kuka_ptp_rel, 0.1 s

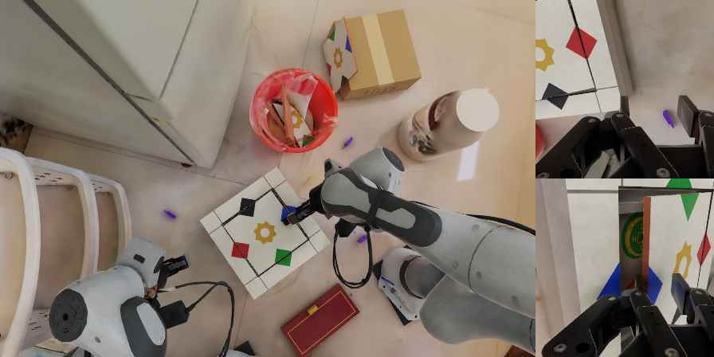R joints 16 -11 6 -160 74 136 -45, 324 -60 135, -4 68 -73, -7 73 68, 30. L joints -3 -28 2 -150 -15 119 15, 370 241 257, -4 -24 -97, 13 96 -25, 48. Camera 373 42 1100, 8 -11 -99, -49 -87 5

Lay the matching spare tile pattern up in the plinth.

R: PTP_REL {A1 -0.28, A2 -0.02, A3 -0.29, A4 -0.12, A5 -0.59, A6 -0.23, A7 -0.21}
R: GRIP(29.8)
L: GRIP(47.9)
